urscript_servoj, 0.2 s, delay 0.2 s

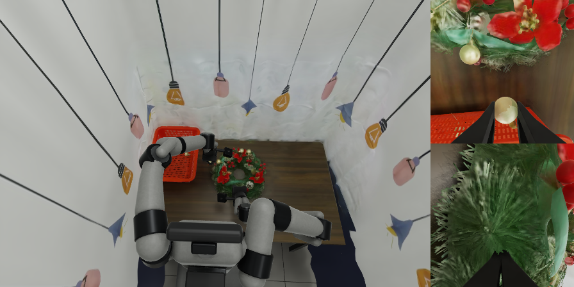R joints -18 60 -78 -129 -31 56 2, 328 -121 44, 67 11 -73, 74 4 68, 0. L joints -86 6 -104 -68 46 34 -48, 439 20 137, -11 -2 -99, -99 5 11, 20. Camera -106 -37 1244, 51 3 -86, 4 -100 -1
servoj([-0.3055, 1.0515, -1.3571, -2.2436, -0.5365, 0.9824, 0.0314]) # right
rq_move(255) # right
servoj([-1.5002, 0.1131, -1.8113, -1.1836, 0.7953, 0.5869, -0.8372]) # left
rq_move(197) # left

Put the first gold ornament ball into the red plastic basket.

servoj([-0.2910, 1.0510, -1.3661, -2.2346, -0.5302, 0.9795, 0.0253]) # right
servoj([-1.5064, 0.2577, -1.8389, -1.1866, 0.7474, 0.4321, -0.8237]) # left
rq_move(233) # left
